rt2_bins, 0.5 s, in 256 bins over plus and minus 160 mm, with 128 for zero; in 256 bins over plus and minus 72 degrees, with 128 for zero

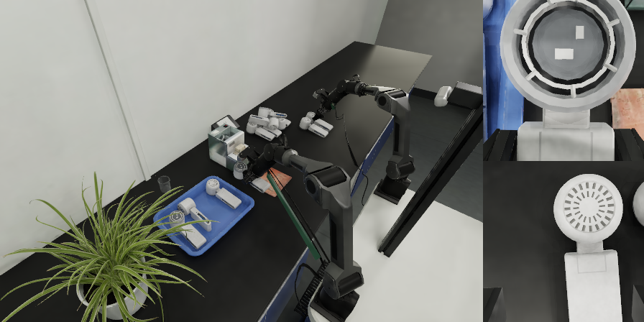R 456 -485 117, 49 0 -87, 0 -100 0, 56. L 462 104 95, 50 -3 -86, -1 -100 3, 44. Camera 0 741 842, 48 -60 -64, -78 -62 0

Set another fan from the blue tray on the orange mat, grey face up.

0 137 159 126 128 130 128 72 126 77 122 128 125 133 255
